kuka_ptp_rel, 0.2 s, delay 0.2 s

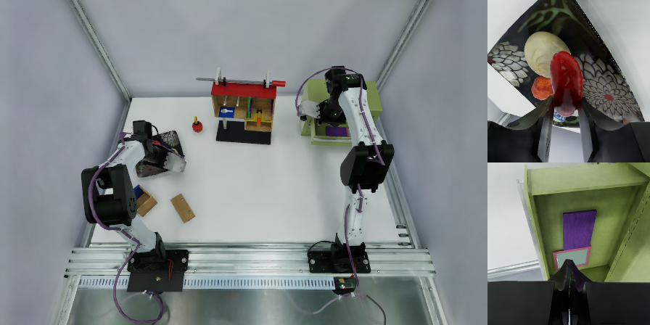R joints 3 123 127 -83 1 -83, 449 -316 182, 20 -1 -98, 98 -6 20, 0. L joints 7 96 62 -36 12 113, 382 351 65, 36 -16 -92, -87 28 -40, 27. Camera -174 2 951, 51 1 -86, 1 -100 -1

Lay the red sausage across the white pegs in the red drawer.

R: GRIP(0.5)
L: PTP_REL {A1 -1.15, A2 -1.37, A3 -0.98, A4 1.73, A5 -0.21, A6 -1.77}
L: GRIP(0.0)
